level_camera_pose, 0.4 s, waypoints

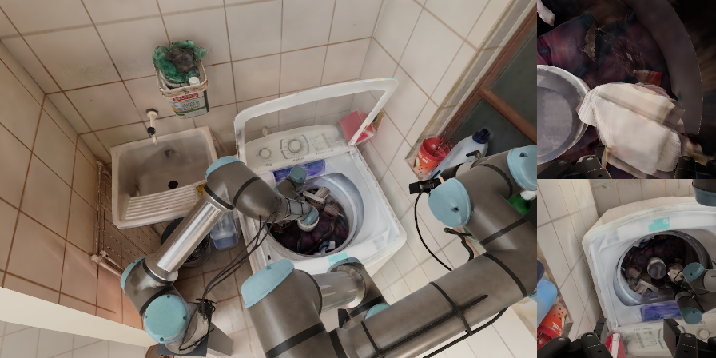R 426 652 412, -5 90 43, -99 -1 -11, 62. L 103 1301 716, -9 99 5, -99 -9 4, 61. Camera 1737, 0 83 56, 100 0 0
R606663353495590543401499489062 L526825429491599505401491504061

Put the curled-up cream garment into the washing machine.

R606663353495590543401500489062 L524831430491599504401490506023
